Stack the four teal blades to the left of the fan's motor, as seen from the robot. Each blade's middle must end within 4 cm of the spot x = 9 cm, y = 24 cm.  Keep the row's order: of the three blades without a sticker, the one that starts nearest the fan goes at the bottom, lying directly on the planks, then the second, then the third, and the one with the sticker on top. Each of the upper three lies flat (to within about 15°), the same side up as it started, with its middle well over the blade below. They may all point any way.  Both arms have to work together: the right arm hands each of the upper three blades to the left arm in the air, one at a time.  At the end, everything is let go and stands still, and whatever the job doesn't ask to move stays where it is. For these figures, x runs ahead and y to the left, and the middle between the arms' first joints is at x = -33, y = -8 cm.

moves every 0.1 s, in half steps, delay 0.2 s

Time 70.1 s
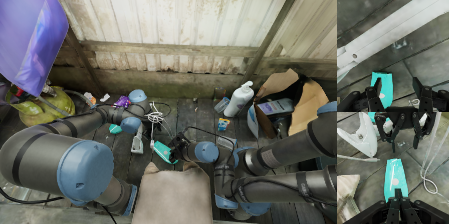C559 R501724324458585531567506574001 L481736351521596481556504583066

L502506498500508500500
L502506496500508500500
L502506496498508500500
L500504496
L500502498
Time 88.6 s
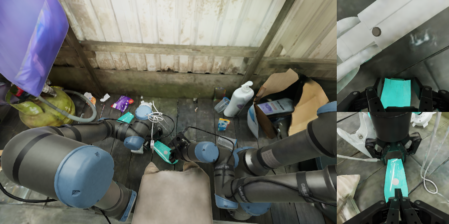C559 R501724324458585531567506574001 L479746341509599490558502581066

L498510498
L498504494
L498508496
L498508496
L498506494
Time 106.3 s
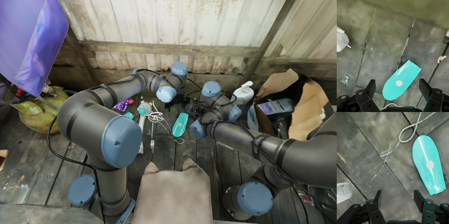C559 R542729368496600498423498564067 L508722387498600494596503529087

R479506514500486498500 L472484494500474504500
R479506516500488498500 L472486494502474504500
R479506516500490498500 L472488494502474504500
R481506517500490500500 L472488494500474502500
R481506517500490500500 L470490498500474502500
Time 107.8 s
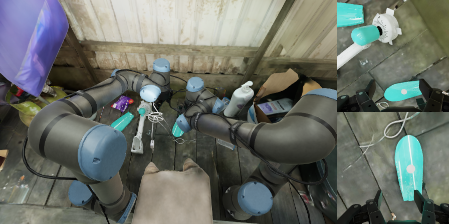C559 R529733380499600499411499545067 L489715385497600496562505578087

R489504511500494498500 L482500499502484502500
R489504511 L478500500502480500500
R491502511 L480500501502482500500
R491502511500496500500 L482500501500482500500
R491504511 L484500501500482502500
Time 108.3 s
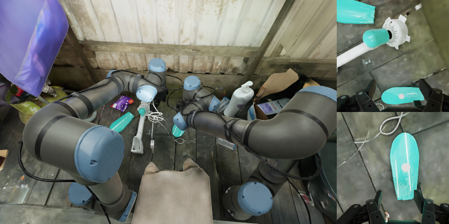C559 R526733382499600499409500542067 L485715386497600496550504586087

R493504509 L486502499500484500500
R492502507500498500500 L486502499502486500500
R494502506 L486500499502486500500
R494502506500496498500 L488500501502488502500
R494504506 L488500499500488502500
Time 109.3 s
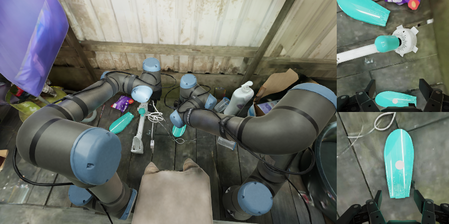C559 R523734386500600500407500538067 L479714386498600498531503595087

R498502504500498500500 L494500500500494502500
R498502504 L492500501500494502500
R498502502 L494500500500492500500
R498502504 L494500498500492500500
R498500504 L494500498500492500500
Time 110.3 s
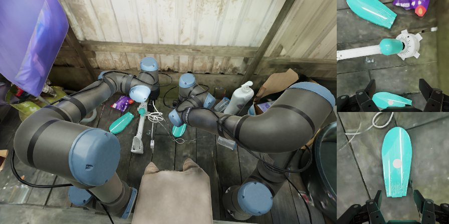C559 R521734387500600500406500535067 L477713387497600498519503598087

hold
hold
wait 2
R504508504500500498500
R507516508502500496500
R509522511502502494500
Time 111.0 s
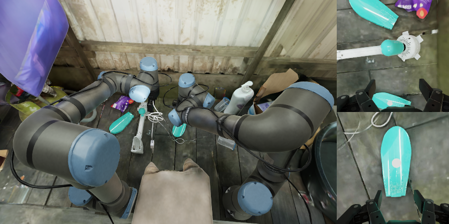C559 R521735388500600500406500535067 L476712387497600498517503598087

R507520514503502492500
R507522512501502492500
R505522510504502494500
R504524506
R502524504502502498500
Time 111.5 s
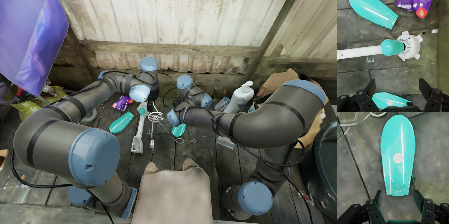C559 R523740390506600501407505536067 L476713387497600498517503598087

R502524502
R502524500
R500518500
R502514498
R500508500
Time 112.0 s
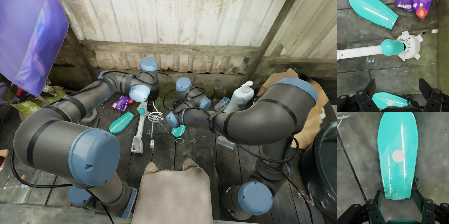C559 R523744391507600502407505537067 L476713387497600498517503598087

R500506498
hold
R500500500
R500500500500500498479
R500498500500500498479
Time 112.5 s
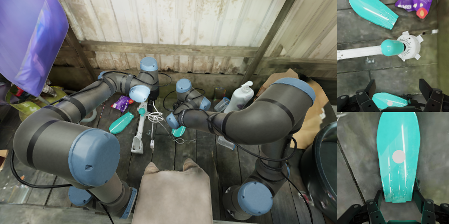C559 R523746391507600502407505537067 L476713387497600498517503598087

R500496500500500500479
R504494496498500500492
R500488498500500500492
R500484500500500500492
R496474500498508502490
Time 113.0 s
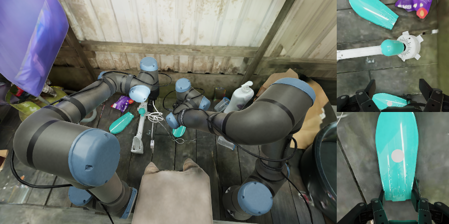C559 R523745391507600502407506537054 L476713387497600498517503598087

R492470501496516506490
R490466501497522508490
R490468503497522508490
R490470503496522506490
R490470503496522506490
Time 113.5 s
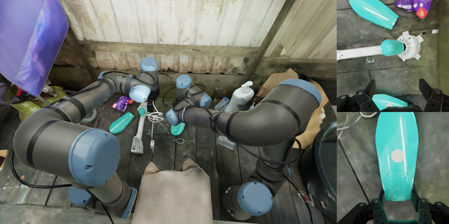C559 R522740391504600499411504546054 L476713387497600498517503598087

R494480500498514504490
R498488500498506504490
R500496500
hold
hold
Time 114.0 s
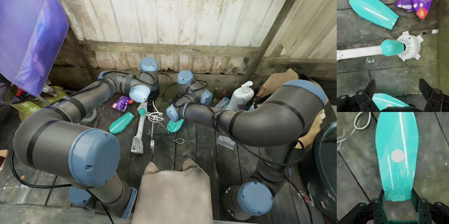C559 R521736391501600496417503555054 L476713387497600498517503598087

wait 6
R494492500496512504490 L500498500
R486486501491522509490 L500496500
R480484501487532513490 L500492500
R478492502485534515490 L500492500
R476500500485536517490 L500490500
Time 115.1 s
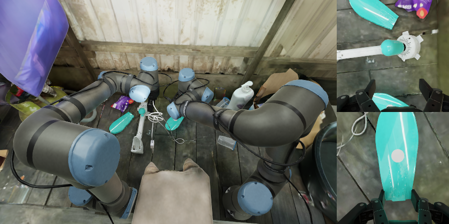C559 R518733391495600492423501564054 L476712387496600498517503598087

R472502500485536517490 L498490500502498500500
R470504500489530515490 L498488500
R468506502491526513490 L498490500
R468510502493524513490 L496492498500498500500
R468512502493526513490 L496490500
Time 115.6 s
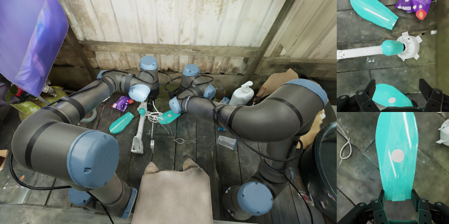C559 R513732391481597486440500580054 L476711387497600498517502599087

R468510502493528515490 L494490500500496500500
R470508500491530517490 L496490502
R470502500493530517490 L494492500500494500500
R472498498493530515490 L494492500
R472494498497526510490 L492492501502494500500
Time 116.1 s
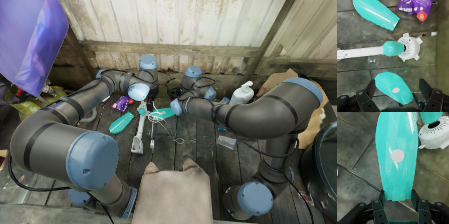C559 R505733392467593487459498591054 L476709387496600498515503599087

R474490498497522508490 L492494501502494500500
R482494499498512504490 L494496500
R486492499498508502490 L488498501500490500500
R486492499500506502490 L482496499500486500500
R482488499500508502490 L476494500500474502500
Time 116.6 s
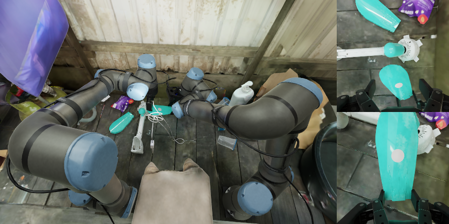C559 R500731392458590491475498597054 L475708387496600498511502599087

R482488499500508502490 L480492497502470502500
R488494497 L486494499502476502500
R490494499 L486494499502480502500
R490492501500502500490 L486496501500480502500
R488490501 L484496501500476502500
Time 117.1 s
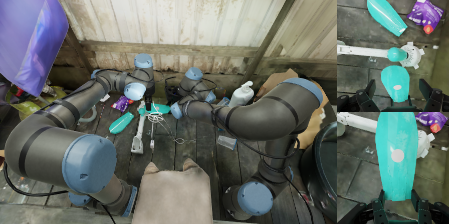C559 R497729392457590493480498598054 L471707387496600499494501600087

R486490501500504502490 L484494499500484502500
R484490499 L482490501500488500500
R482486499 L480486499500494500500
R482486499 L480486499
R482486499 L482484499502498500500
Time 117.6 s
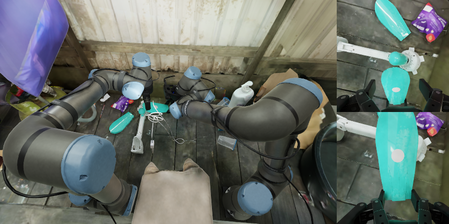C559 R494727393456589494482498598054 L468706387495600498481501598087

R482488499 L482486501
R488492499 L488492501
R494496500 L494496498
L498498500
hold
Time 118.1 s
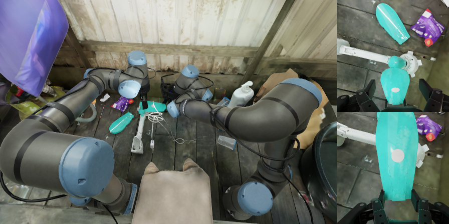C559 R491724393455589493482498598054 L464704387495600498480501598087

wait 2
R496490500498502500490
R494478500
R490468501494500500490
R490468501494496500490
R490468501494496500490
R492470501
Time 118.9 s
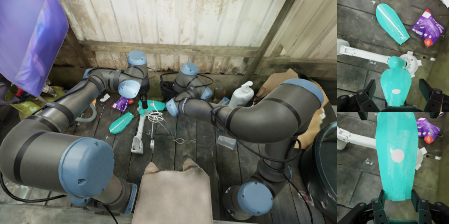C559 R490720393456589492482500598054 L464703387495600499480500598087

R490468501
R488470499
R492480499
R498492498
hold
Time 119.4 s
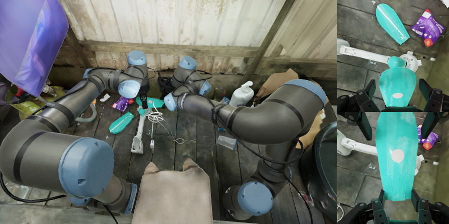C559 R488714393456589489481502598054 L464703387495600499480500598087

hold
hold
L500500500500500500460
L500500500500500500460
L500500500500500500460
L500500500500500500460
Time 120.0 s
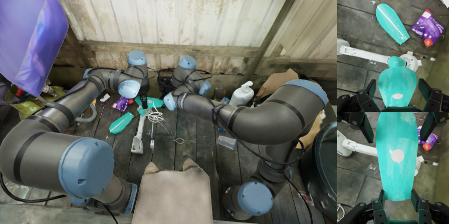C559 R487713392456589490481502598054 L464703387495600499480500598081

L500500500500500500460
L500500500500500500460
hold
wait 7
R500500500500500500514
R500500500500500500513
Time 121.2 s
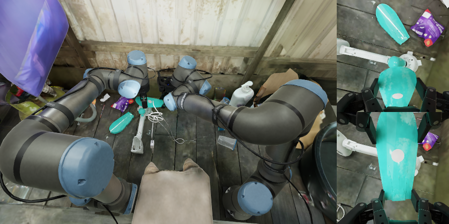C559 R487713392456589490481502598054 L464703387495600499480500598075

R500500500500500500513
R500500502500500500505
hold
hold
hold
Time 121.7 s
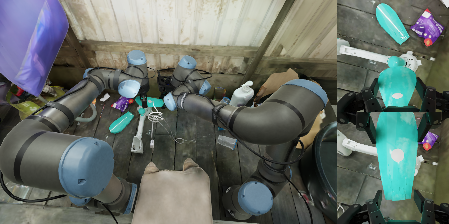C559 R488713393456589490481502598067 L464703387495600499480500598075

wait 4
R502500500 L488498497500496500490
R506500500 L478498496500494498490
R510498501 L470498494500490496490
R512498501 L472502494501490492490
R510496501 L472504494503486492490
R510496499 L470506494503484490490
R510496499 L472506496503482490490
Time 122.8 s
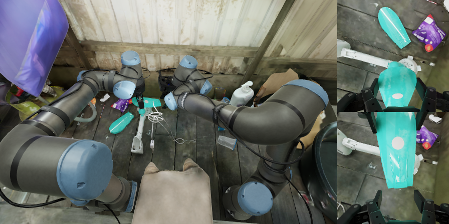C559 R489713393456589489481502598067 L459703386498600499474501597075

R512496499 L472506496503482490490
R510496499 L472508496503480490490
R512496499 L472508496503480490490
R510496499 L472510496505478488490
R512496499 L474510496507478487490
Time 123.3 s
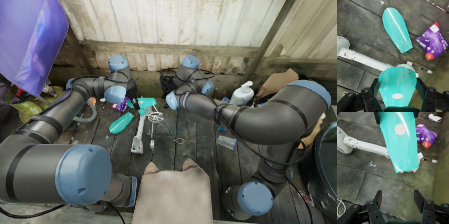C559 R491713393456589489481502598067 L452705385506600502461500592075

R510494499 L472510496507478487490
R512494499 L472510498507480489490
R510494499 L472510498507478489490
R510496499 L474512496507478489490
R510496499 L474512496507478489490
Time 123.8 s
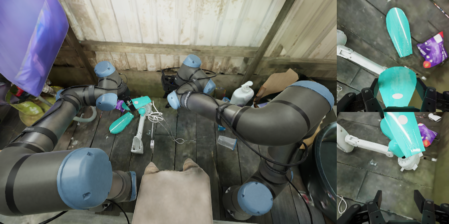C559 R493712393456589489481502598067 L445707384514599510445500583075

R512496499 L474512496507480489490
R512494499 L474512496507482491490
R510494497 L474514496505484492490
R510494497 L474516494506486494490
R510496497 L475516494506486494490
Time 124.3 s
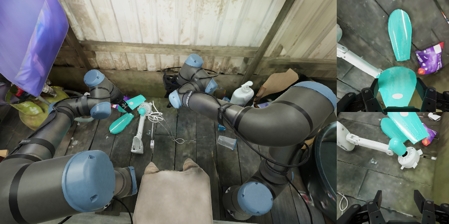C559 R495711393456589489481502598067 L439710383519597517433500574075

R512496499 L477516494506488496490
R510496499 L477518494504490496490
R510494499 L477520492504492496490
R510494499 L479520491504494498490
R512494497 L481522491504496498490
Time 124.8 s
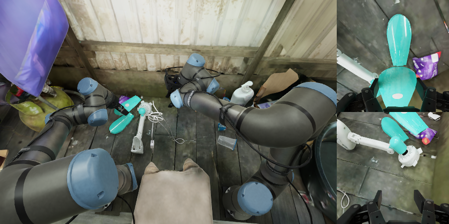C559 R497711393456589489481502598067 L434713382521595522426500568075

R512494497 L483522489502496498490
R510494497 L483524487
R510494499 L483522489502498498490
R510496499 L483524489
R512496499 L485526489
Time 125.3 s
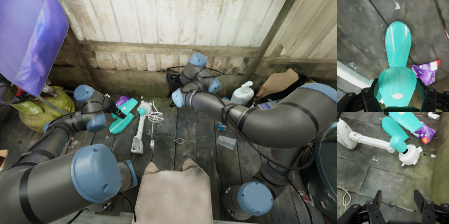C559 R499710393456589489481502598067 L429718380521594525424500565075

R510496497 L487526487502498498490
R510494497 L487526487
R510494497 L485526487
R512494499 L487526489
R512494499 L487528489
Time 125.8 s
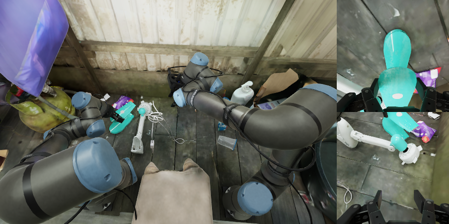C559 R501709393456589489481502598067 L426724377522594527423500564075

R510494499 L489526489
R506496498 L491518493
R506496498 L493516492500502498490
R508496497 L494516494
R508496499 L493518492
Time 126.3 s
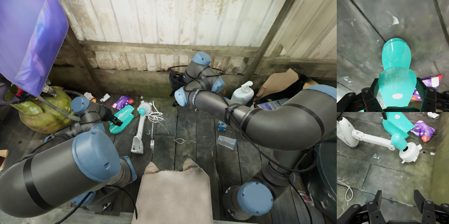C559 R503708393456589489481502598067 L423729375522594527423500564075

R506496500 L496518494
R506496500 L496518494
R506496498 L496516494
R506496500 L496514494
R504496498 L498512496
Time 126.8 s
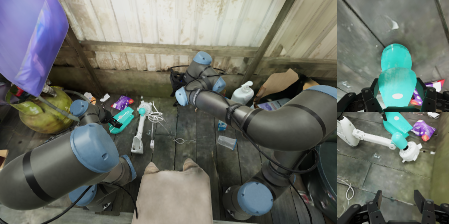C559 R504708393456589489481502598067 L421732373523594527424500565075

R504496500 L498512496
R504496498 L498512498
R504496500 L498512496502502498490
R504496500 L500510498
R504498500 L500508498
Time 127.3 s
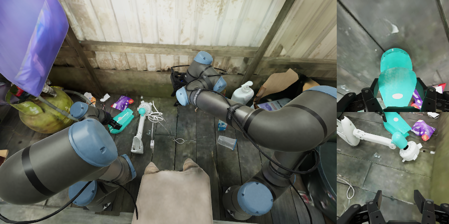C559 R505708393456589489481502598067 L421735372523594527424500565075

R502496500 L500506498
R502496500 L500508498
R502498498 L500506498
R504498500 L500508500
L500506498
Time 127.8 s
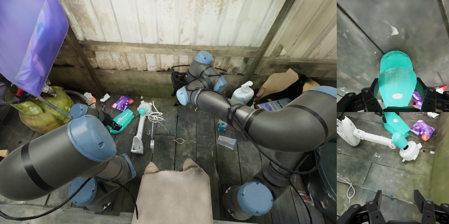C559 R505707393456589490481502598067 L420736372524593527424500565075

L500508500
L502506500
R502498500 L502506500
L502506498
L502508498
